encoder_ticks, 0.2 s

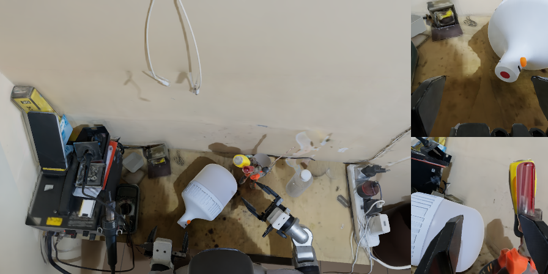R joints 10 -26 1 -12 17 -26 40, 241 -99 169, 66 74 10, 68 -65 34, 53. L joints 56 15 -11 -46 -1 4 -6, 149 128 86, 89 -19 -41, -21 -98 -1, 81. Camera 10 32 1117, 39 -1 -92, -1 -100 0
2163,1750,2058,1917,2240,1751,2504,53,2681,2214,1921,1526,2037,2089,1984,81

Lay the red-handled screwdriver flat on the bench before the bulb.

2134,1757,2038,1971,2264,1678,2529,46,2687,2220,1929,1521,2026,2071,1975,81
